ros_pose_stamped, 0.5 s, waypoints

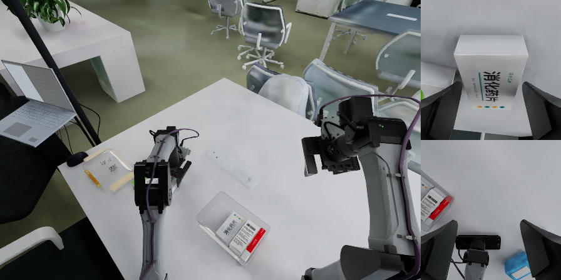R 271 -269 309, 45 1 -90, 3 -100 0, 83. L 448 230 27, 2 1 -100, -45 -89 -2, 79. Camera -96 73 837, 70 -2 -72, -4 -100 -1
right_pose: {position: {x: 0.2710, y: -0.2687, z: 0.3089}, orientation: {x: -0.973, y: -0.013, z: -0.229, w: 0.002}}
right_gripper: {position: 0.0830}
left_pose: {position: {x: 0.4481, y: 0.2304, z: 0.0267}, orientation: {x: -0.973, y: 0.231, z: -0.008, w: 0.007}}
left_gripper: {position: 0.0785}

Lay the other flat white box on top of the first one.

right_pose: {position: {x: 0.2710, y: -0.2686, z: 0.3087}, orientation: {x: -0.974, y: -0.013, z: -0.228, w: 0.003}}
right_gripper: {position: 0.0837}
left_pose: {position: {x: 0.4477, y: 0.2306, z: 0.0245}, orientation: {x: -0.973, y: 0.231, z: -0.005, w: 0.002}}
left_gripper: {position: 0.0794}
